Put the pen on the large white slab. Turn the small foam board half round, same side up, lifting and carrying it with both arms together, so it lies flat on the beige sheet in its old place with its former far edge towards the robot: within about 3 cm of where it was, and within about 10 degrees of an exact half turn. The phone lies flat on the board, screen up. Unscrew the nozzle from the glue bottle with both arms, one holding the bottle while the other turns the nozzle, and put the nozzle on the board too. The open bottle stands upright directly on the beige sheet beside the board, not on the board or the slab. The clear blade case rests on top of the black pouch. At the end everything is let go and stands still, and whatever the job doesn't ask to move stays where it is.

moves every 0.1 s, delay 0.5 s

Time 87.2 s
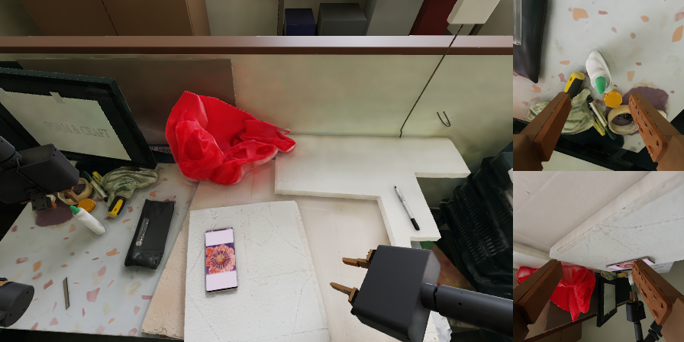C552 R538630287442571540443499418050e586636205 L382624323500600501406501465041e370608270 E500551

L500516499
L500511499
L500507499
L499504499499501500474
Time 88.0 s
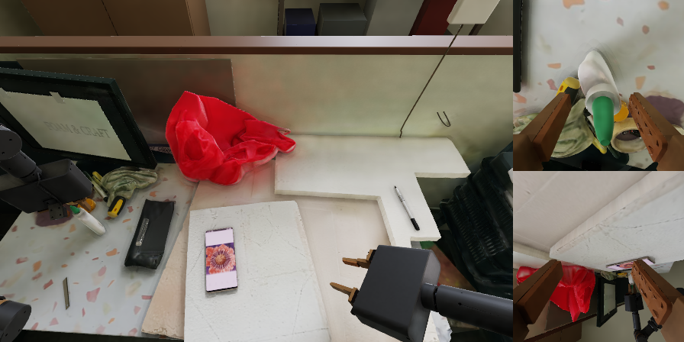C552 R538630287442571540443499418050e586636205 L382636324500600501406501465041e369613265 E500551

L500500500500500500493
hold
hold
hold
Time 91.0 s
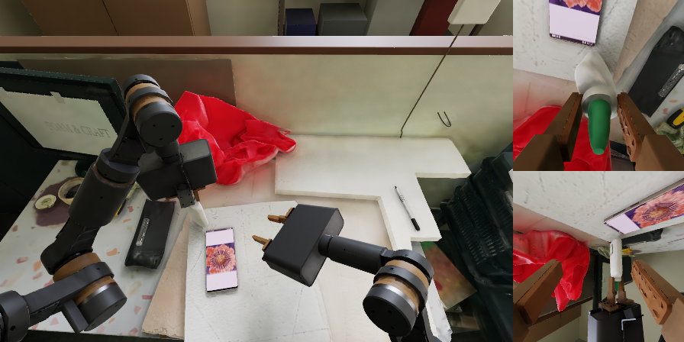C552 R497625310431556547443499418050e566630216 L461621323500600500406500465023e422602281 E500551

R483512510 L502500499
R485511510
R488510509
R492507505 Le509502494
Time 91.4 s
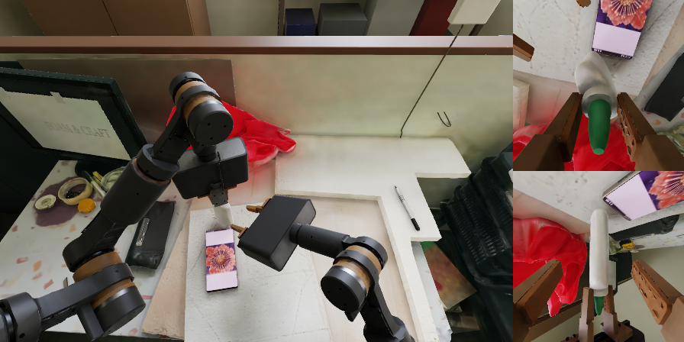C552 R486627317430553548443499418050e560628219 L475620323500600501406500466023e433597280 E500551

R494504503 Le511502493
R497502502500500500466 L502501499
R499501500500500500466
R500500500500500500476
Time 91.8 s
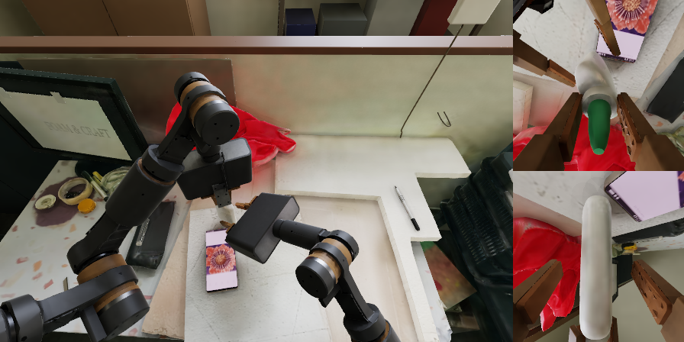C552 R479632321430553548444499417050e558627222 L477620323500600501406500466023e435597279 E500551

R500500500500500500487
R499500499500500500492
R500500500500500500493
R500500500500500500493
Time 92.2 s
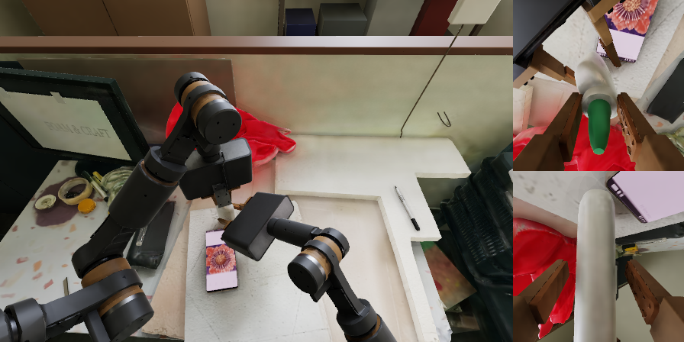C552 R477634322430553548444499417035e558626223 L477620323500600500406500466023e437598278 E500551

hold
hold
hold
hold
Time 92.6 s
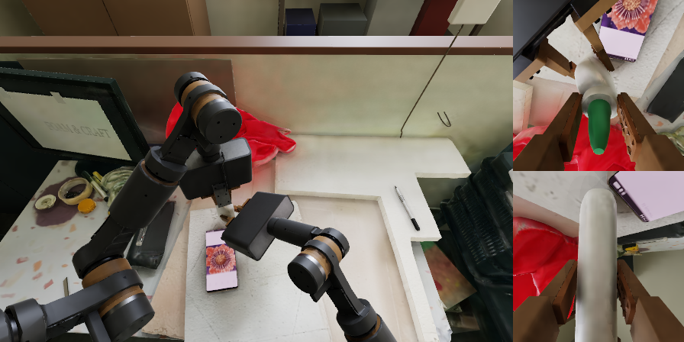C552 R477634323430553548443500418024e558626223 L477620323500600501406500466023e438598278 E500551

L500500500500494500490
L500500500500488500490
L500501499500476500504
L500500499500465500500
L501500499499460500490
L502500499499458499490
L502500499500457499504e524497483
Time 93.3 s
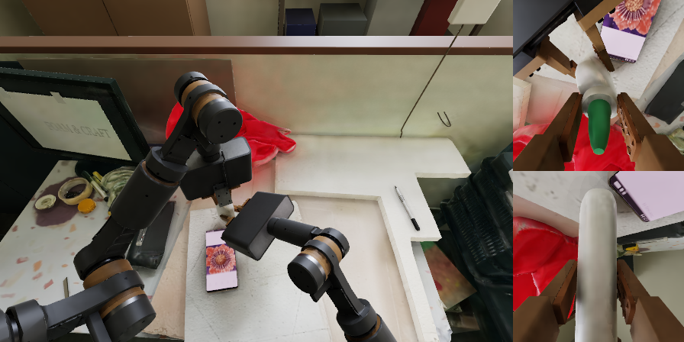C552 R477634323430553548443500418024e558626223 L477620323500600501408500460023e439598277 E500551

L502500499500456500500e523496484
L503500498499457500490
L501500499500457500490
L502499499500460499504
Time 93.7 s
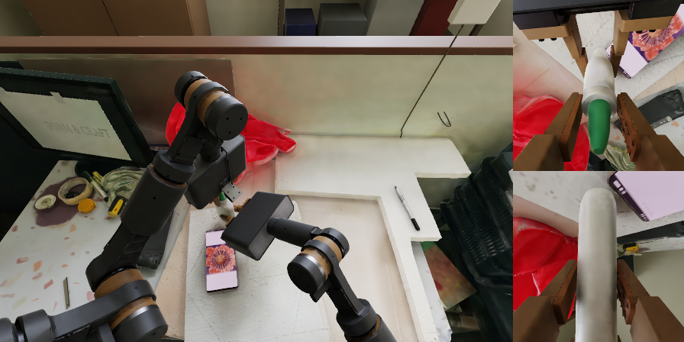C552 R477633323430553548443499418024e558626223 L476620323500600501444500417023e445598273 E500551

L502500498500463499500
L501500499500475500490
L501500499499486500490e500500501
L501498500500493500504e496501504
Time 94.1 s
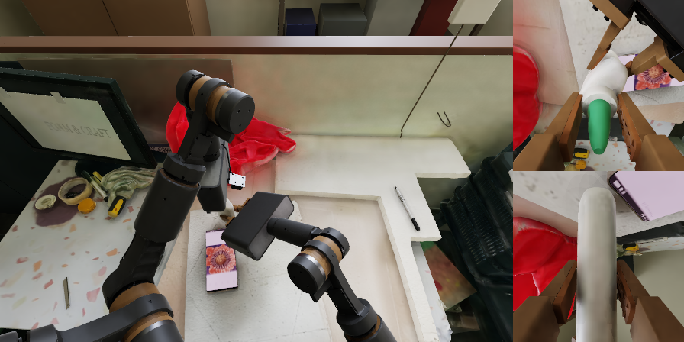C552 R477633323430553548443499418024e558626223 L476620323499600501510501401023e454596267 E500551

L500497500
L500495500500500500490
L500493500
L500496500500500500504
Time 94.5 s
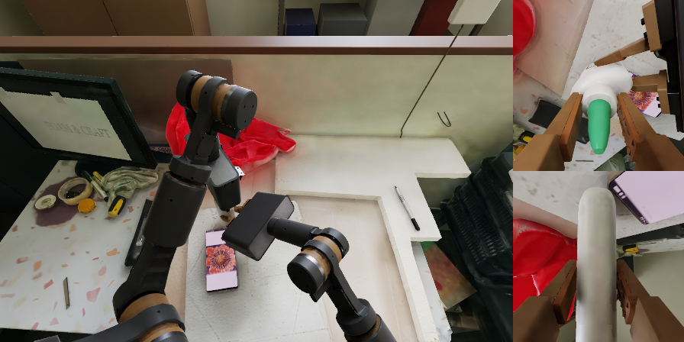C552 R477634323430553548443499418024e558626223 L476620323499600500555501417023e459594263 E500551

hold
L500500500500500500490
hold
R505501500 L501500500500500500504
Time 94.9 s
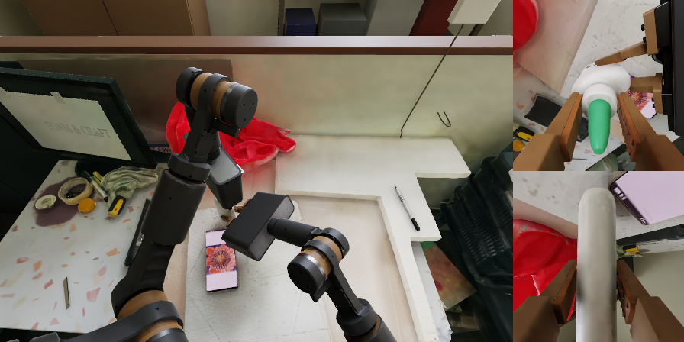C552 R477634323430553548443500418024e558626223 L476618323499600501558501418023e458594264 E500551

R509501501
R519501502 L500499500500500500490
R528501502 L500498500
R535501503 L501497500500501500504
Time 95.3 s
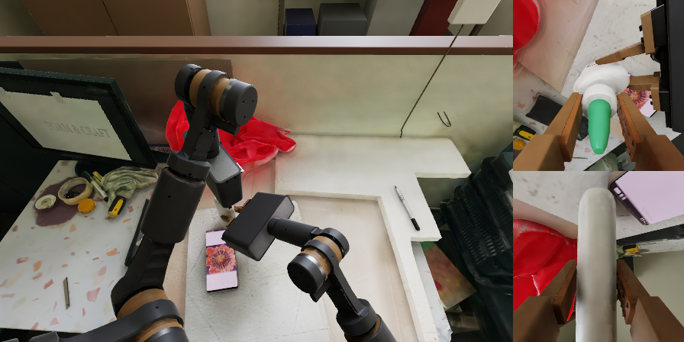C552 R477634323430553548443500418024e558626223 L476618323499600501558501418023e459593265 E500551

R539500503 L501497499e494501505
R541501504e515507497 L506502493500509500490e494507502
R541501503500502500490e514506497 L510507490500516500490
R539500503 L517514482499525500504
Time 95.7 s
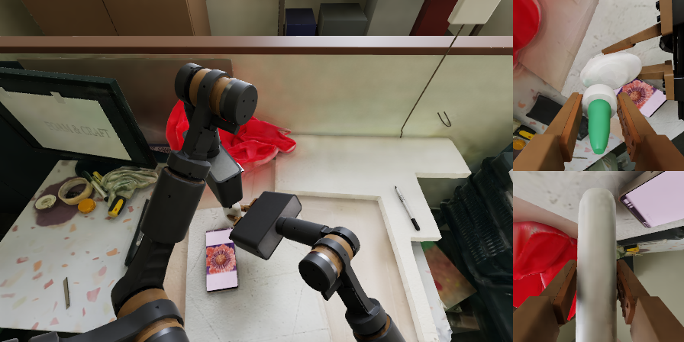C552 R483633323430553548444500417024e561628223 L477617323499600501558501419023e458593265 E500551

R540501503500501500504 L523518476500533500500
R541501504 L525521473500535500490
R541501504500501499490 L526523472499537500490
R540502504 L522523476500531500504
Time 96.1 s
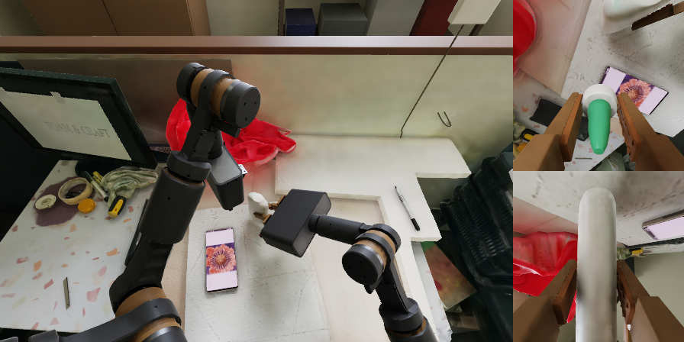C552 R500633324430553548443500418024e569631223 L479617321499600501550501413023e457595265 E500551

R540502504500501500504e516504501 L518523480500525500500e489515496
R534505503e512503498 L511523487500516500490e488513498
R529508502500501500490 L504523494500508501490
R524513502 L501523497499504501504
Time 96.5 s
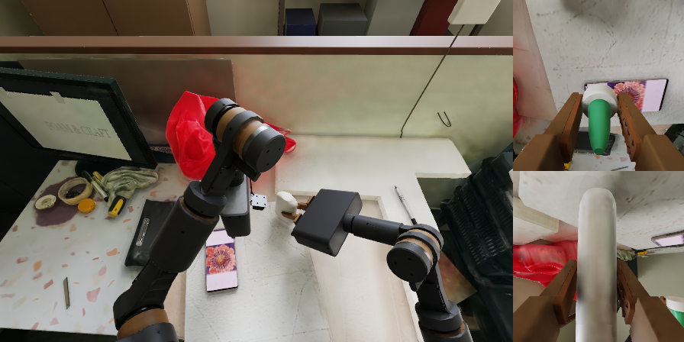C552 R517634325431553549442499419024e578634223 L489624311500600500501500400023e456601260 E500551

R519516502500500500504 L500522499
R514516501 L499520499500500500490
R511514500500500499490 L499518499
R507511500 L500515500500500500504
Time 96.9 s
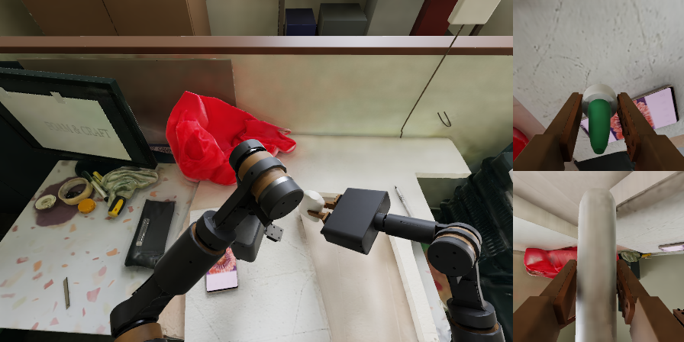C552 R532635327431553550441499419024e585636224 L496634304500600501469501405023e453607258 E500551

R503508500500500500504 L500511500
R501506500 L500507499500500500490
R501506500500500500490 L500505500
R501504500 L500504500500500500504
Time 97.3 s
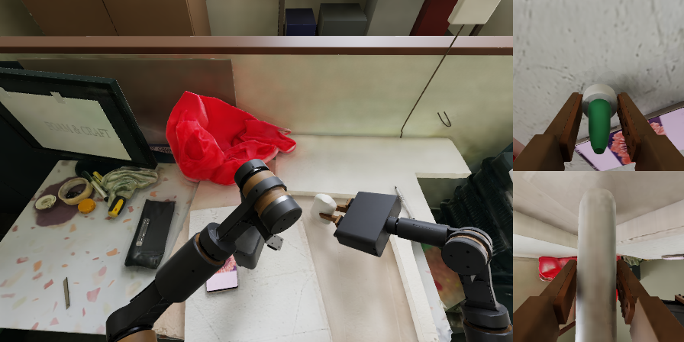C552 R539641328431553550441500419024e590637222 L496643303500600500466500406023e450611256 E500551

R500502499500500500504 L499502500
L500501500500500500490
R500501500500500500490
L500500500500500500504
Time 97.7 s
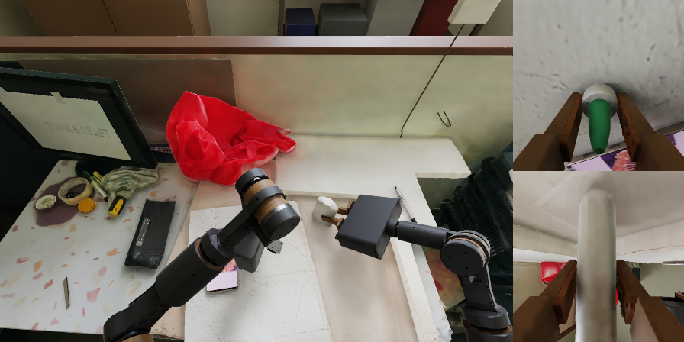C552 R541644328431553550441500419024e591637221 L496647303500600500466500406023e449613255 E500551

R500501500500500500504
R500500500500500500514 L500500500500500500514
R500500500500500500507 L500500500500500500506
hold
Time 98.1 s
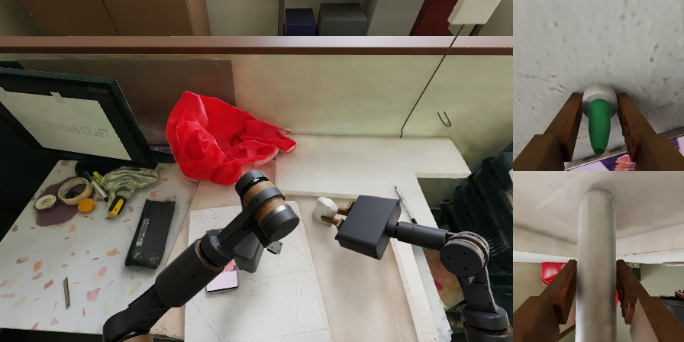C552 R541645328431552550441500419023e591637220 L496648303500600500466501406023e448613255 E500551

hold
hold
hold
hold
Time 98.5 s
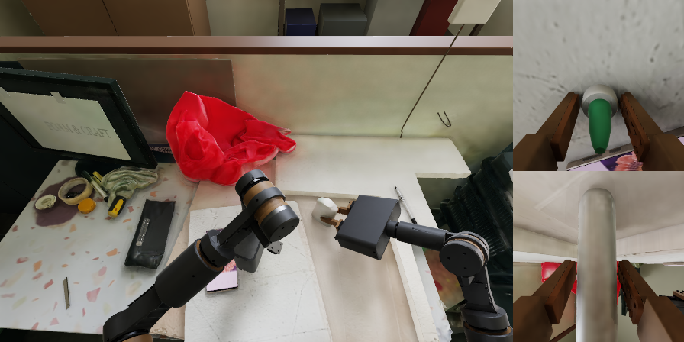C552 R541645328431552550441500419031e591637220 L496648303500600500466501406030e448613255 E500551

R500501500499500500513 L500500500499500500513
R500501500499500500513 L500501500499500500513
R501500500500500500505 L500501500500500500505
hold
hold
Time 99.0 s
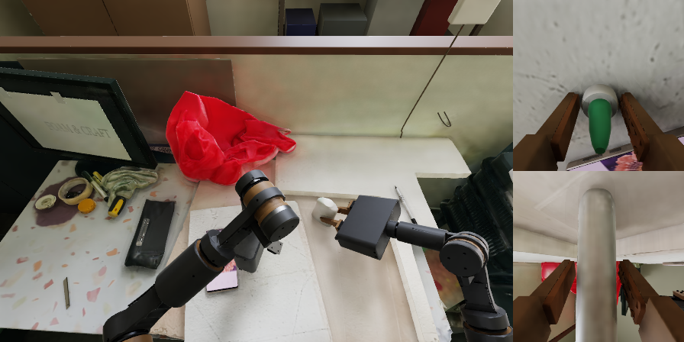C552 R541645328431552550441500419031e591637220 L496648303500600500466501406029e448613255 E500551

hold
R500500500500500500506 L500500500
R500500499500500500506
R504498497 L500495500
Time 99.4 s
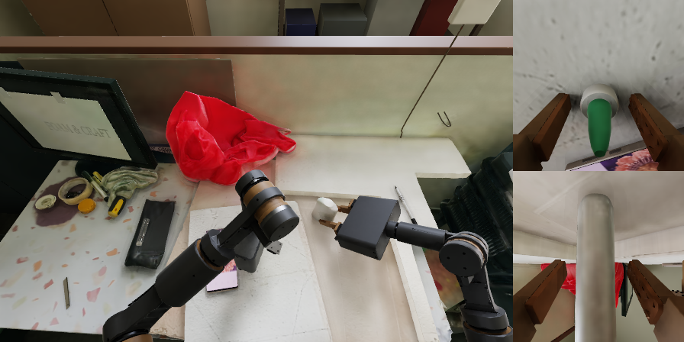C552 R541645328431553550441499419044e591637220 L496648303500600500466500406042e448613255 E500551

R507495495 L500490500
R511491492 L500484500
R515488489 L500478500
R517485488 L494478502503500499500
R518483488 L488480503504500499500
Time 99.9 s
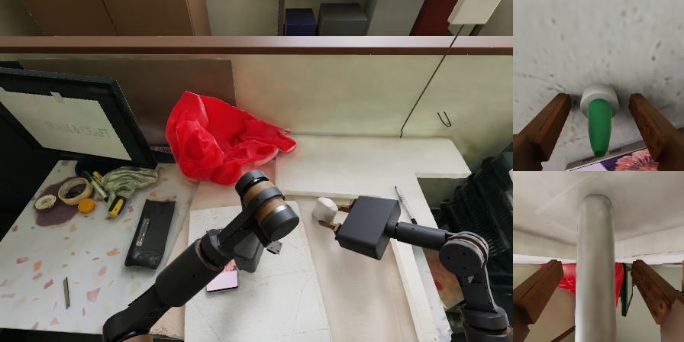C552 R541645327431553550441500419050e591637220 L496648303500600500466500406042e448613255 E500551

R519480487 L480482504506500498500
R520478486 L474483506508500497500
R519478487 L474486505508500497500
R519478487 L475486505508500497500
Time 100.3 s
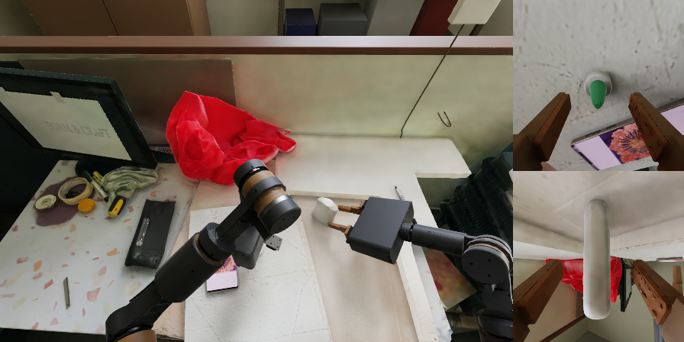C552 R546640324431553550441499419050e594637219 L495641303500600501466501406042e449611256 E500551

R514484491 L481490504505500498500
R509490495 L488494503503500499500
R503496497 L495497501e501502496
R501499500 Le504501495
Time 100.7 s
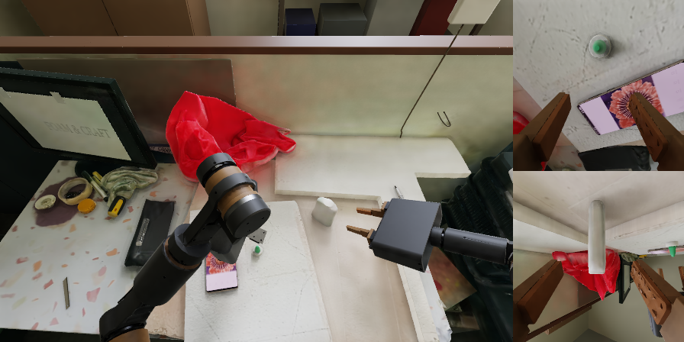C552 R554632317431553549441499419050e599638218 L487632305504599511466512406042e445614257 E500551

hold
hold
hold
R502502499498503499500
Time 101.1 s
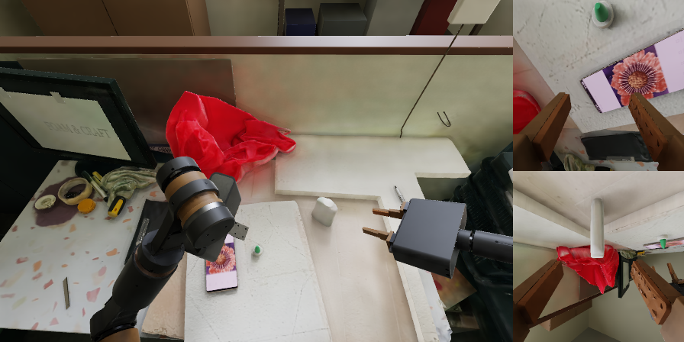C552 R560626314431553550441499419050e603638219 L479629307506598518467519408042e440616257 E500551

R505503499496506498500
R511506498492511496509
R516509497488516494509
R519510496486520493500
R522511495484523493500
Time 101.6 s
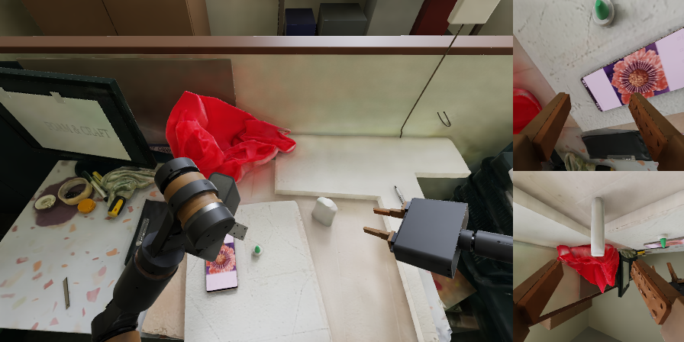C552 R560626314432553550440499420050e603638219 L479628307506598518467519408042e441617256 E500551

R521511495484523493508
R521510496484523492508
R522510496483523492500
R523511496483523492500
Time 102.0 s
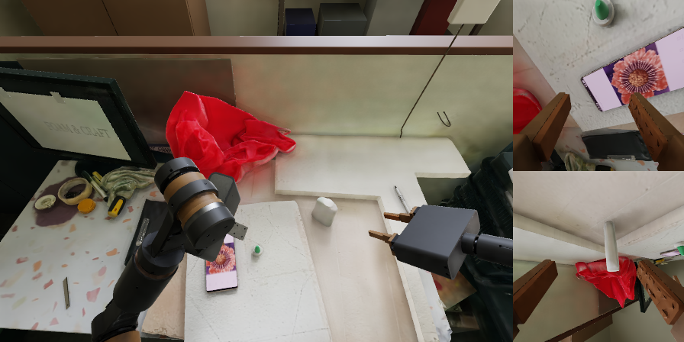C552 R567630313448566553425493435058e600637221 L479628307506598518467519408042e441617256 E500551

R519509497486520493500
R516508497488517494500e485493519
R511506498491512495500e488495513
R505504499495507498500
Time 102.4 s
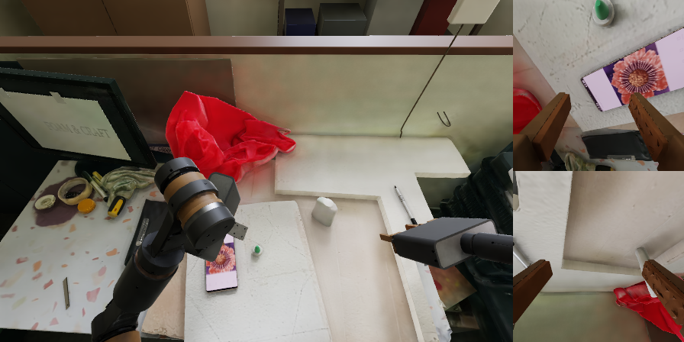C552 R577635310476585547405491469066e594636229 L479628307506598518467519408042e441617256 E500551

R503502500498503499500
hold
hold
hold
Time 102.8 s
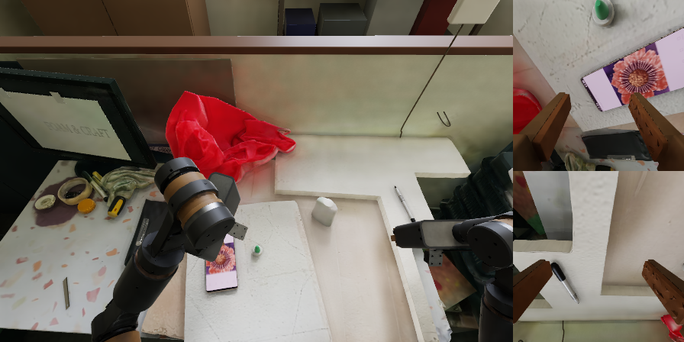C552 R586639309498595532400498499066e589633238 L479628307506598518467519408042e441617256 E500551

R500504499
R500508498
R500515497
R500520497
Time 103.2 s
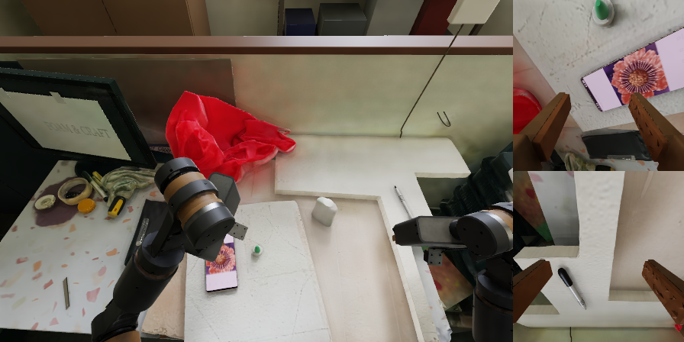C552 R587640308501596529400500503066e588632239 L479628307506598518467519408042e441617256 E500551

R500519496
R500517497
R500515499
R500513499
R500509499
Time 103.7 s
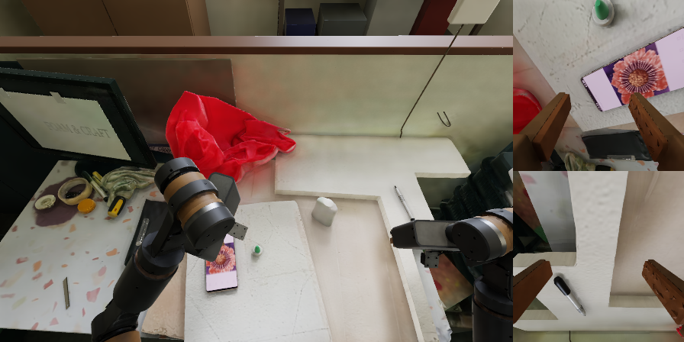C552 R587644308500596529400499504066e588633236 L479628307506598518467519408042e441617256 E500551

R501506499
R500503499500500500464
R500501500500500500464e495500499
R500501500500500500474
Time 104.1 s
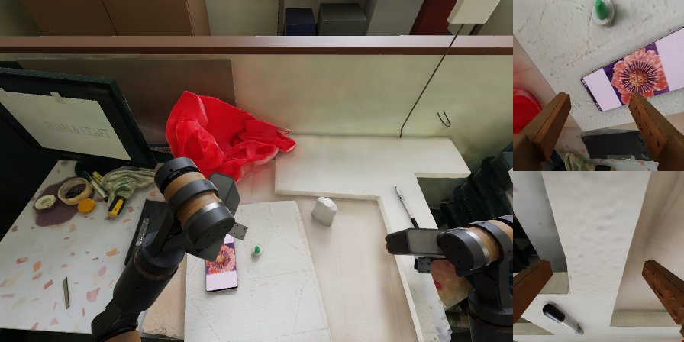C552 R586651307501596529400499504066e589635230 L479628307506598518467519408042e441617256 E500551

R499501500500500500485
R500500500500500500494
R500500499500500500494
R500501500500500500494
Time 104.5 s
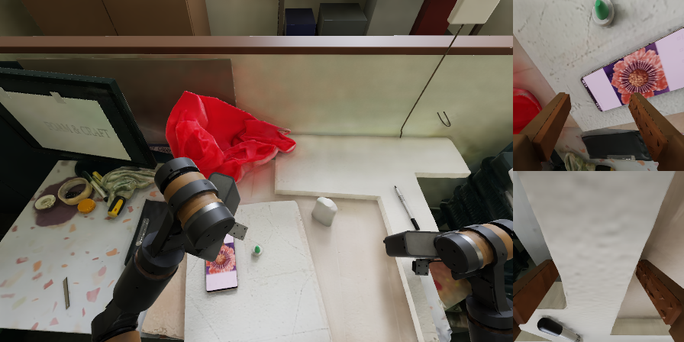C552 R587653307501596529400500504051e590636228 L479628307506598518467519408042e441617256 E500551

R500501500499500500505
hold
hold
hold
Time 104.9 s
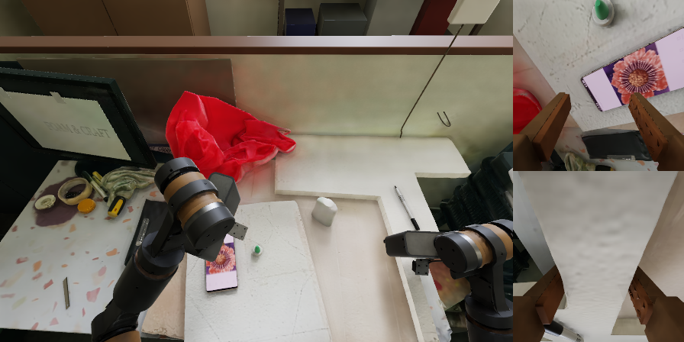C552 R587653307501596529400500504036e589635228 L479628307506598518467519408042e441617256 E500551

hold
R499500500
R497500499
R495500498
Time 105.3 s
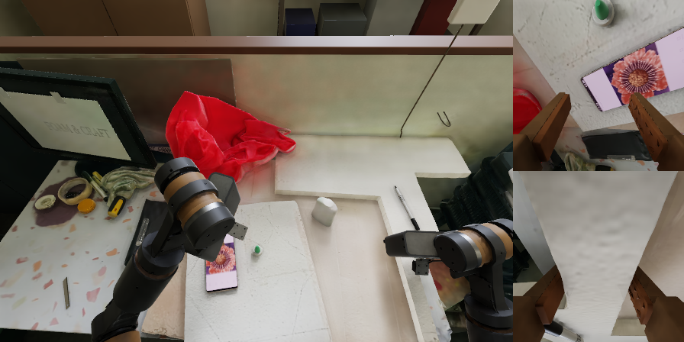C552 R587653307501596529400500504036e588635228 L479628307506598518467519408042e441617256 E500551

R493500498
R491500498500501500500
R491500497
R493501498
R493501498
R491500497500501500500
R493500498
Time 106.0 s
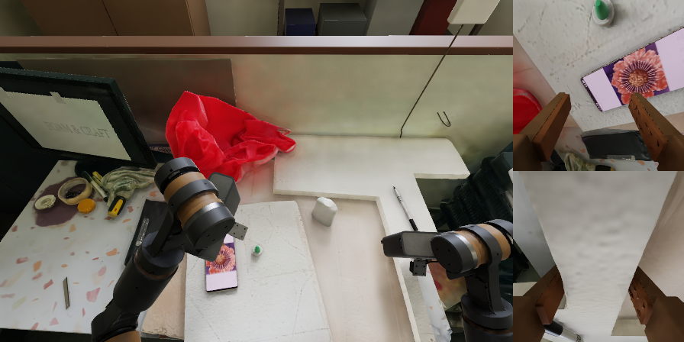C552 R585653307501596529400500505036e587635228 L479628307506598518467519408042e441617256 E500551

R493500498
R492500497
R494500498
R493500498
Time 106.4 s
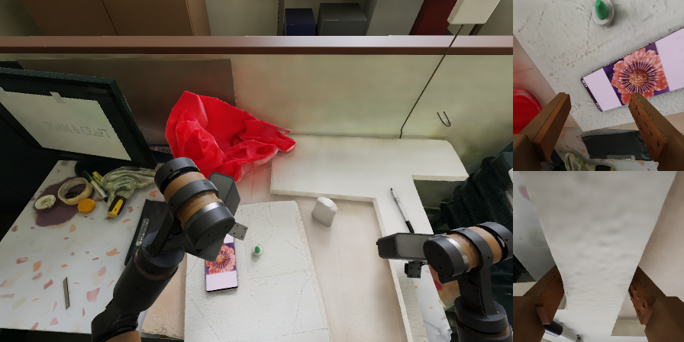C552 R582653305502596528400500506036e585635227 L479628307506598518467519408042e441617256 E500551

R491500498501501500500
R493500498
R494500497
R493500498
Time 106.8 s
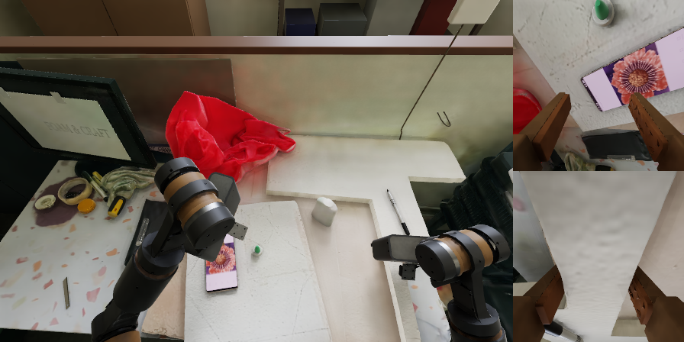C552 R579653304502596528400500507036e583635225 L479628307506598518467519408042e441617256 E500551

R493500498
R493500498499501500500e491498498
R494501498e491498498
R494500498
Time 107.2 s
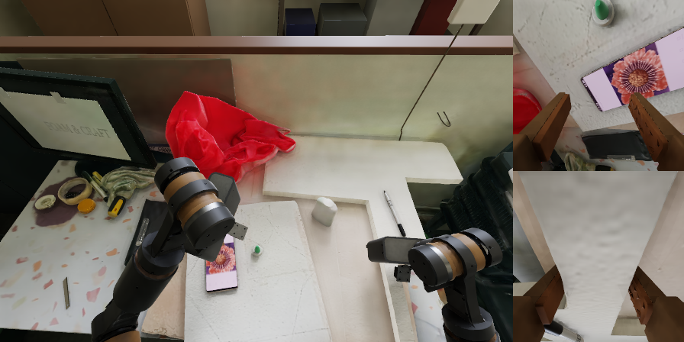C552 R576653304502596529400500508036e581635224 L479628307506598518467519408042e441617256 E500551

R495500499
R495500499
R496500498
R496500499
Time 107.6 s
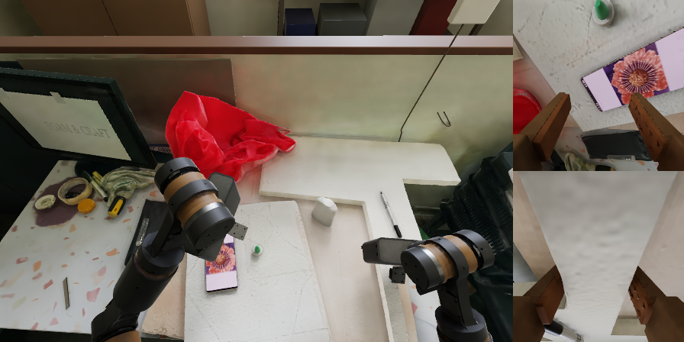C552 R573653303502596529400500508036e579634223 L479628307506598518467519408042e441617256 E500551

R496500499
R497500499
R497500499
R497500499
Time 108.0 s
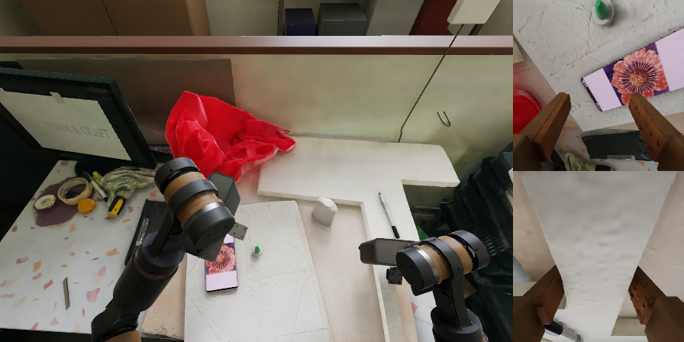C552 R571653302503596528400500509036e577634223 L479628307506598518467519408042e441617256 E500551

R498500499
R498500499500501500500
R497500500
R497500500
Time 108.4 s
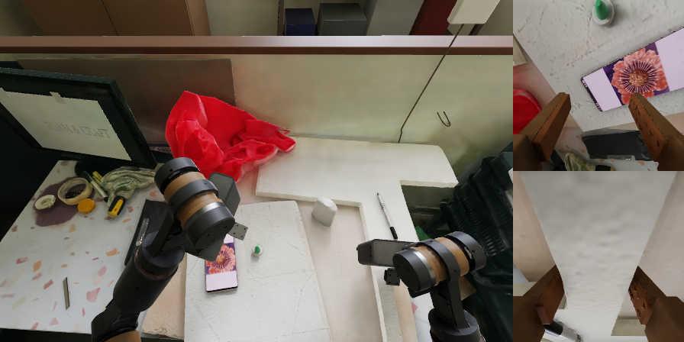C552 R570653302503596528400500509036e577634222 L479628307506598518467519408042e441617256 E500551

R497500499
R497500499
R498500499
R498500499
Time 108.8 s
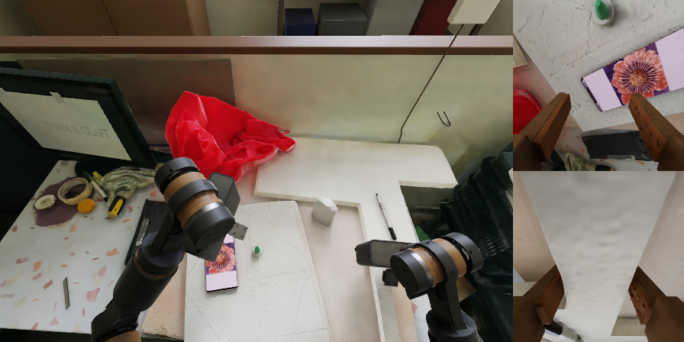C552 R569653301503596528400500509036e576634222 L479628307506598518467519408042e441617256 E500551

R497500499
R498501500
hold
hold
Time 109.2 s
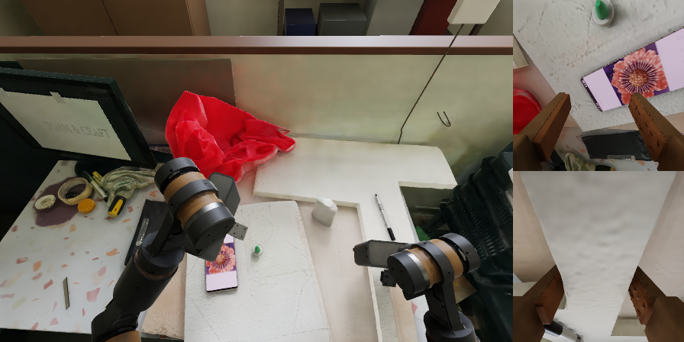C552 R568653301503596528400500510036e575634222 L479628307506598518467519408042e441617256 E500551

hold
hold
R500500500500500500514
R500500500500500500506
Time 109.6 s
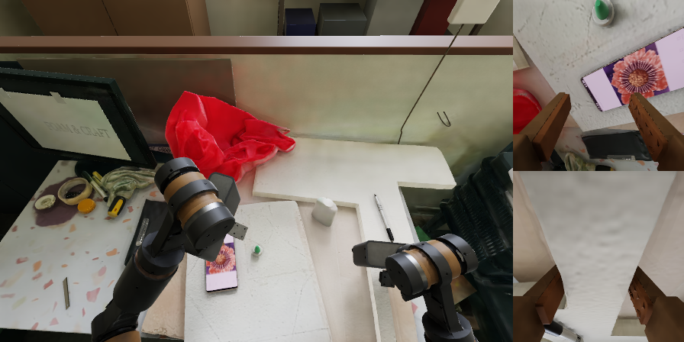C552 R567653301503596528400500510036e575633221 L479628307506598518467519408042e441617256 E500551

hold
hold
hold
hold
hold
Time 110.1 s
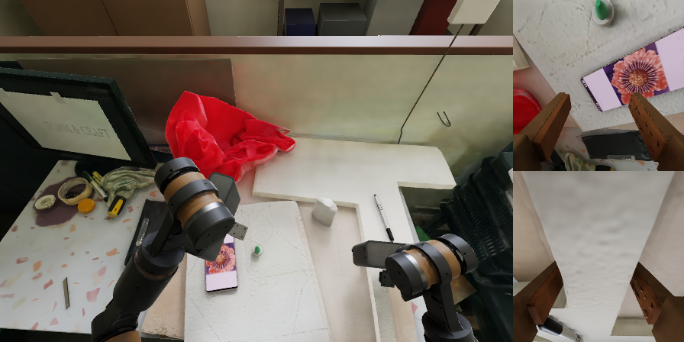C552 R567653301503596528400500510044e575633221 L479628307506598518467519408042e441617256 E500551

R500500500500500500512
R500500499500500500512
R500500499500500500505
hold
hold
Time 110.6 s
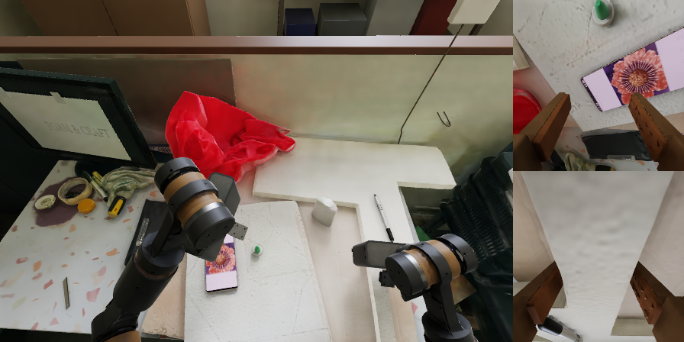C552 R567653301503596528400500510043e575633221 L479628307506598518467519408042e441617256 E500551

hold
R500500500500500500506
R500500500500500500506
R499495499
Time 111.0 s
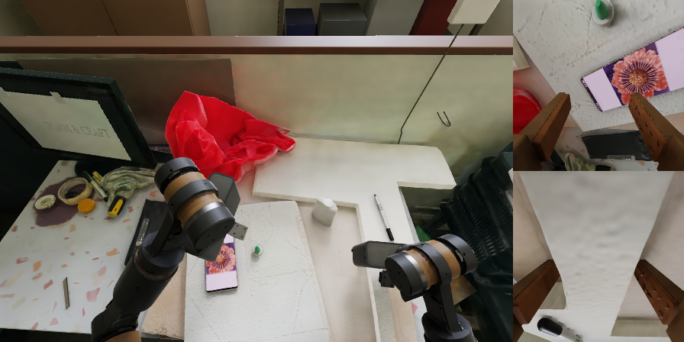C552 R567653301503596528400500510055e575633221 L479628307506598518467519408042e441617256 E500551

R499490497
R499484495
R499478494
R499473493
R498471492
R498469492
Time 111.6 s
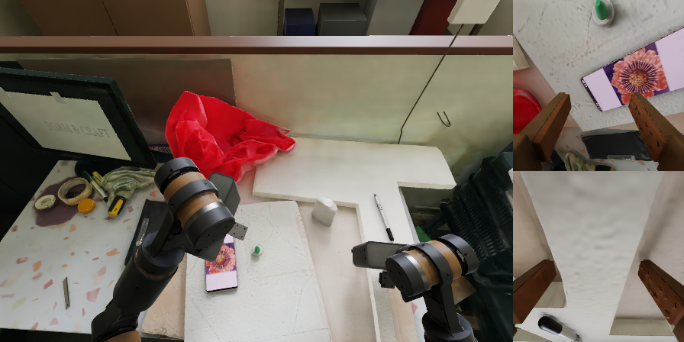C552 R567652300503596528400500510060e574633222 L479628307506598518467519408042e441617256 E500551

R498468492
R499477495e485491513
R499485498e488493507
R498493498
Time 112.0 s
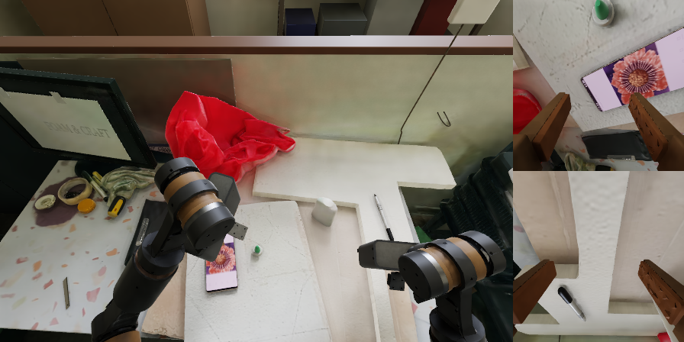C552 R567642297503596528400500510060e571631226 L479628307506598518467519408042e441617256 E500551

hold
hold
hold
hold
